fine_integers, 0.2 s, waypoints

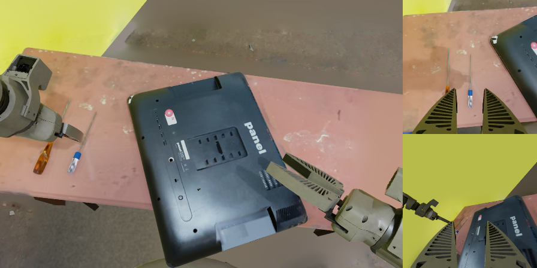R 466 -195 224, 68 69 -24, 43 -65 -63, 69. L 598 247 111, 23 -6 -97, -25 -97 0, 59. Camera 303 0 713, 43 -9 -90, -7 -100 7
46602,-19463,22411,-19730,-846,-11362,6902,59806,24705,11063,30649,-3900,3725,5899

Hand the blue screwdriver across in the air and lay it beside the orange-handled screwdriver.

done
